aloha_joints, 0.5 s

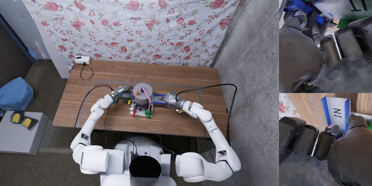R joints -60 -62 1 -122 -45 31 27, 485 -176 169, 36 -7 -93, -75 -61 -24, 25, tips -58 -146 228, -56 -179 230, -21 -142 134, -1 -145 130, 17 -145 120. L joints 42 34 23 -81 10 -22 -18, 566 62 125, -7 -71 -71, 99 -11 1, 10, tips -71 157 212, -72 177 214, -35 150 115, -15 151 116, 7 157 113. Camera -93 26 1264, 51 0 -86, 5 -100 2
[0.737, 0.589, 0.404, -1.421, 0.169, -0.385, -0.306, 0.10, -0.071, 0.157, 0.212, -0.072, 0.177, 0.214, -0.035, 0.150, 0.115, -0.015, 0.151, 0.116, 0.007, 0.157, 0.113, -1.056, -1.079, 0.013, -2.132, -0.791, 0.545, 0.467, 0.27, -0.058, -0.146, 0.228, -0.056, -0.179, 0.230, -0.021, -0.142, 0.134, -0.001, -0.145, 0.130, 0.017, -0.145, 0.120]

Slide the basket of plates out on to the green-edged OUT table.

[0.738, 0.610, 0.386, -1.380, 0.147, -0.433, -0.314, 0.00, -0.071, 0.157, 0.212, -0.072, 0.177, 0.214, -0.035, 0.150, 0.115, -0.015, 0.151, 0.116, 0.007, 0.157, 0.113, -1.056, -1.079, 0.013, -2.132, -0.791, 0.545, 0.467, 0.29, -0.057, -0.147, 0.228, -0.056, -0.179, 0.230, -0.021, -0.142, 0.134, -0.001, -0.145, 0.130, 0.017, -0.145, 0.120]
